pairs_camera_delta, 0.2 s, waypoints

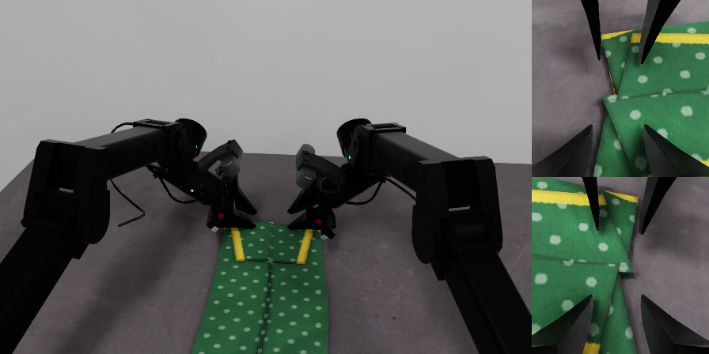R 52 75 1016, -68 51 52, 3 -70 71, 37. L -30 74 1023, 76 54 36, -3 59 -81, 38. Camera 564, 0 -89 -46

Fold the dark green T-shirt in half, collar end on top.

R: position x=+0 y=+6 z=+3 rotation rx=+0.0 ry=+0.0 rz=+0.0 grip=-37 | L: position x=-2 y=+4 z=+6 rotation rx=+0.7 ry=-1.4 rz=+0.8 grip=-38
